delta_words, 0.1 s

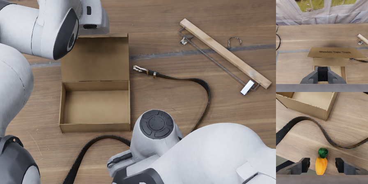R 16 1057 350, -8 100 5, 92 5 38, 53. L -172 896 642, -2 97 23, 100 0 5, 0. Camera 1149, 0 88 47, 100 0 0

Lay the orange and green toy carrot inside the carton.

R right 7 up 8 near 23 tipnear 2 cw 5 tipright 3 open 4 L right 0 tipaway 0 open 2
